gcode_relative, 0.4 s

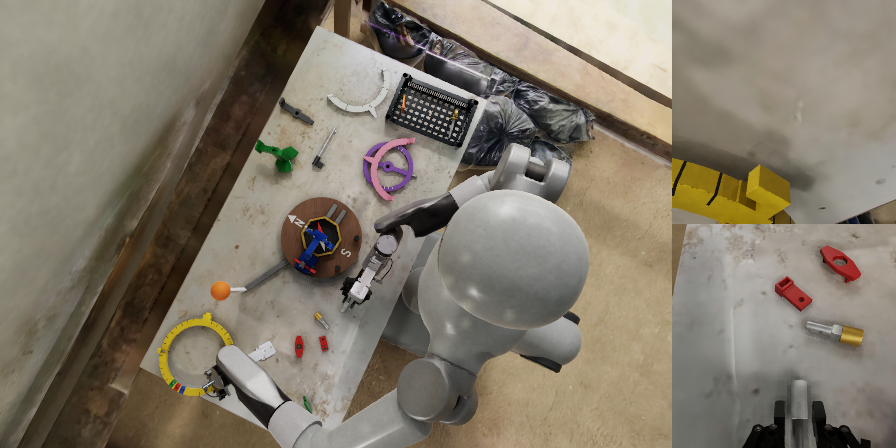R 201 152 37, 10 80 -60, 99 -13 0, 21. L 460 541 43, 20 46 -87, -85 53 9, 20. Camera 256 127 1434, 6 -12 -99, -91 -42 0

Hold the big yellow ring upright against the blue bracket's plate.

T1 G91 G1 X0.0 Y0.0 Z0.0 A0.0 B0.0 C0.0 S20.1
T2 G91 G1 X-1.4 Y-9.2 Z58.9 A-3.4 B-1.0 C0.1 S0.0
